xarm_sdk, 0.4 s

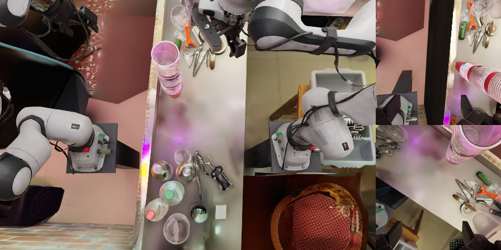R 226 -109 485, 2 2 -100, 87 50 3, 89. L 275 337 475, 0 -24 -97, 0 -97 24, 89. Camera -196 2 1264, 20 1 -98, -1 -100 -1
right.set_servo_cartesian([225.5, -108.6, 485.2, 178.5, -0.2, 120.0])
right.set_gripper_position(844)
left.set_servo_cartesian([275.3, 337.4, 474.6, 166.2, -0.1, 0.0])
left.set_gripper_position(846)

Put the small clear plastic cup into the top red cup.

finish()
